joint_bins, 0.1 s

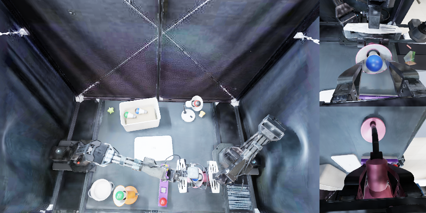R joints 45 -32 44 -19 62 -127, -128 -248 169, 2 39 -92, -100 1 -1, 34. L joints -14 33 -35 18 41 -28, -132 -199 241, 0 -79 -61, -100 -5 5, 52. Camera -219 6 1230, 44 -1 -90, 2 -100 3

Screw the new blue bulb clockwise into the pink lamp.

128 128 128 128 128 128 0 128 127 129 128 127 85 212
